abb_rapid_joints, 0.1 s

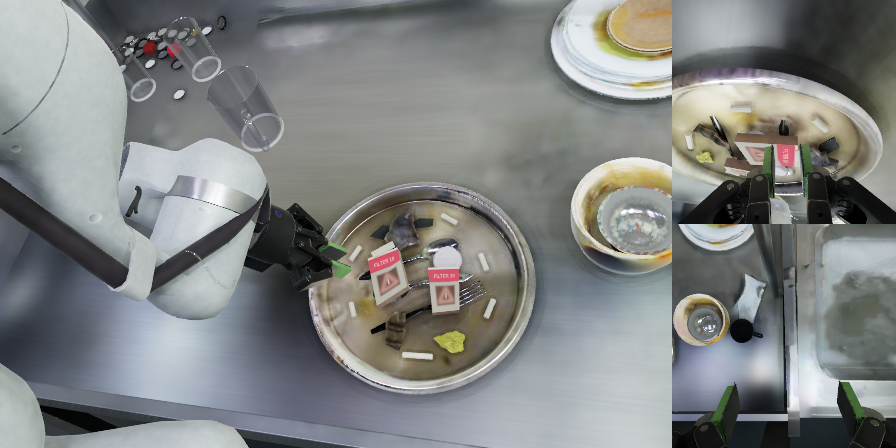R joints -3 -62 -7 -161 -3 125 -7, 346 -353 384, 44 1 -90, 3 -100 0, 88. L joints 16 5 -13 -157 -77 154 -34, 383 286 44, 20 -43 -88, 93 38 2, 26. Camera 4 1 721, 51 35 -78, 20 -94 -28
T_ROB_R: MoveAbsJ [-2.7,-62.0,-7.1,-161.1,-3.2,124.7,-7.0], vmax, fine, tool0;
T_ROB_R: g_MoveTo 87.6;
T_ROB_L: MoveAbsJ [16.3,5.4,-12.7,-157.1,-76.8,153.9,-34.4], vmax, fine, tool0;
T_ROB_L: g_MoveTo 25.5;

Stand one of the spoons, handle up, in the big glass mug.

T_ROB_L: MoveAbsJ [15.9,7.1,-13.1,-156.5,-79.2,154.6,-32.5], vmax, fine, tool0;
T_ROB_L: g_MoveTo 25.3;
